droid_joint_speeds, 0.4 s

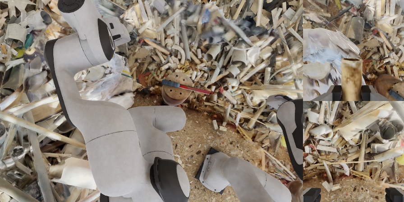R joints 1 -39 0 -160 -1 120 46, 325 -228 316, 0 -1 -100, 1 -100 1, 78. L joints 34 -48 28 -146 16 104 44, 134 539 416, 9 -1 -100, 78 -62 8, 22. Camera -45 218 1037, 15 9 -98, 53 -85 0

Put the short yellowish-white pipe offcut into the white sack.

[0.00, 0.00, 0.00, 0.00, 0.00, 0.00, 0.00, 0.00, 0.16, -0.02, 0.21, 0.05, 0.13, -0.01, 0.13, 0.80]
